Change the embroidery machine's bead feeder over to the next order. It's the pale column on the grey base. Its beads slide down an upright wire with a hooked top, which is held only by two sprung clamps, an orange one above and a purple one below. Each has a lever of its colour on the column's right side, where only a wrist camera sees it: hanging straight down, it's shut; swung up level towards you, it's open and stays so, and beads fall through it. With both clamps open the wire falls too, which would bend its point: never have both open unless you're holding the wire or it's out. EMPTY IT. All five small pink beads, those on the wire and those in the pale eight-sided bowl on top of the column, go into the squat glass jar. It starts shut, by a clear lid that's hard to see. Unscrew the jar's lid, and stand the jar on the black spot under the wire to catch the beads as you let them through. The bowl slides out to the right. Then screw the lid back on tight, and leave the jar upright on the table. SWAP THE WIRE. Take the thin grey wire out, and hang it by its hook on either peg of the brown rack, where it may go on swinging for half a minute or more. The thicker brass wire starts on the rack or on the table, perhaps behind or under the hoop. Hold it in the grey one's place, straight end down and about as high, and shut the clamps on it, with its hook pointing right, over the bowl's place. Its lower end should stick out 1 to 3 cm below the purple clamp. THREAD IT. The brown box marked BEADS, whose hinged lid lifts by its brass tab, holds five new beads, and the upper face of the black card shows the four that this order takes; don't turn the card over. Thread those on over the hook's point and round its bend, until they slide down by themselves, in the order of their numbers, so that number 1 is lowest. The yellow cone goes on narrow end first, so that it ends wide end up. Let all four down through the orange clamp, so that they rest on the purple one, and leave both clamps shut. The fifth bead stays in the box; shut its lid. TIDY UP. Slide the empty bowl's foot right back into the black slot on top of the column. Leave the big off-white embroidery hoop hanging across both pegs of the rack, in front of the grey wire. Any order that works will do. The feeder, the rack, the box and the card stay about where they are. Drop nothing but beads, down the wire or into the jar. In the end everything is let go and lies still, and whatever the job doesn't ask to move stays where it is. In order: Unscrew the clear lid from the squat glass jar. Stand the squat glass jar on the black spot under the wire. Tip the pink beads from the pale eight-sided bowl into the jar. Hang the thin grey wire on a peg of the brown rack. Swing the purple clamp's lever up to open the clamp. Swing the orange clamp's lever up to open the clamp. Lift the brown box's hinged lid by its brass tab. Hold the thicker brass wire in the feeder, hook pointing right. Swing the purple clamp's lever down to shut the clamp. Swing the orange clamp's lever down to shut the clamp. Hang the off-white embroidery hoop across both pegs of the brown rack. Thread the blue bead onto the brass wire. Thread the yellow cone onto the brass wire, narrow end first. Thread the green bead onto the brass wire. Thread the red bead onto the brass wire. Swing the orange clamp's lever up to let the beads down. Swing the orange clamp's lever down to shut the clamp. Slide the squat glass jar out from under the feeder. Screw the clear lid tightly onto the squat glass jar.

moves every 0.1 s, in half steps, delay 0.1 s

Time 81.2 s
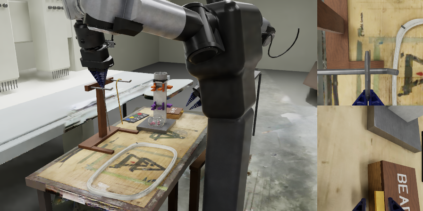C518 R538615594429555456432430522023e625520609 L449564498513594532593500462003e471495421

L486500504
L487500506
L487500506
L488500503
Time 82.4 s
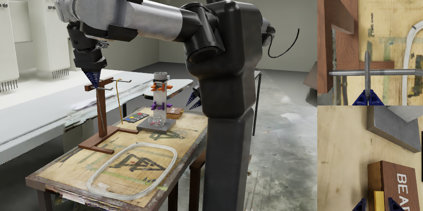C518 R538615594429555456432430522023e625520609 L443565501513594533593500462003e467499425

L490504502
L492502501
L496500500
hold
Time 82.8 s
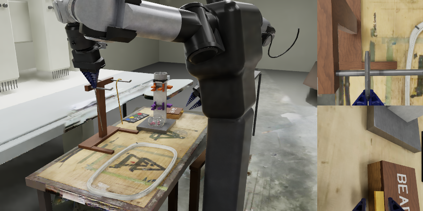C518 R538615594429555456432430522023e625520609 L441565502513594533593500462003e466500426

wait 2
L500506500
L500512500
L502514499
L502508499
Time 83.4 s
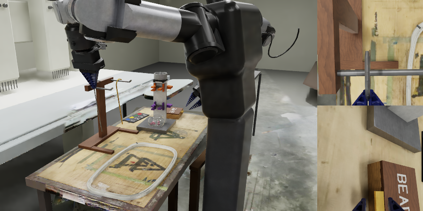C518 R538615594429555456432430522023e625520609 L441566502512594532593501462003e466500426

L502508499
L500510500
L502512499
L503512501
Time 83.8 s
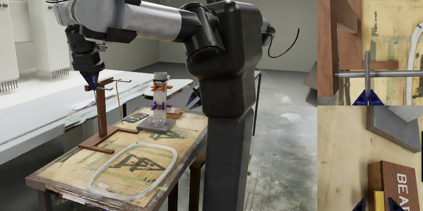C518 R538615594429555456432430522023e625520609 L441568502512594532593501462003e466500426

L503512501
L502510499
L502510499
L502512499
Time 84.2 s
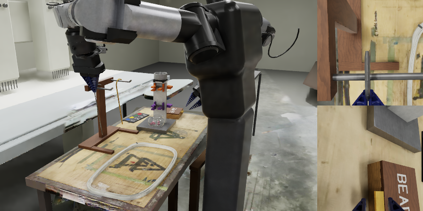C518 R538615594429555456432430522023e625520609 L441569502512594532593501462003e466501426

L502512499
L502508499
L502506499
L503504501e499512498
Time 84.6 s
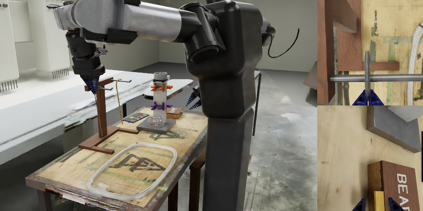C518 R538615594429555456432430522023e625520609 L441571502512594532593501462003e466502426

L502504499e499512498
hold
hold
hold
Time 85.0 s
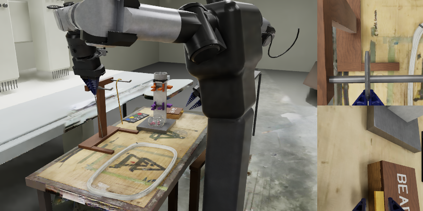C518 R538615594429555456432430522023e624520609 L441571502513594532593501462003e466503425

R494508501 L500500500502500499514
R486514504 L500500500502500499508
R480518504
R479520507
R478520505
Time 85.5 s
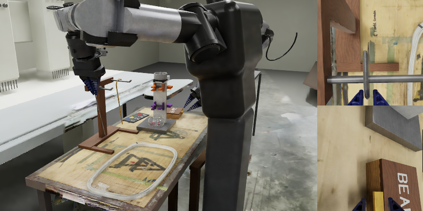C518 R534617595429555456432430522023e623523609 L441572502513594533593500462011e466503425

R483516505502498499500
R481512506 L498490496
R479508507 L497480493
R486500504499500498500 L496474491
